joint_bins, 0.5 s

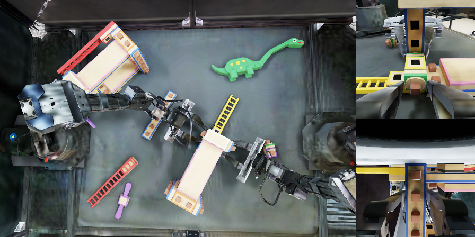R joints 32 26 59 61 -79 -4, -16 -104 53, 46 87 -17, -89 46 0, 31. L joints 22 31 32 62 -60 -25, 25 -30 50, -48 -84 -27, -87 50 0, 30. Camera -6 5 862, 10 6 -99, 0 -100 -6

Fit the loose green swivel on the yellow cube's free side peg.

129 128 128 129 128 128 0 124 128 130 120 131 132 224
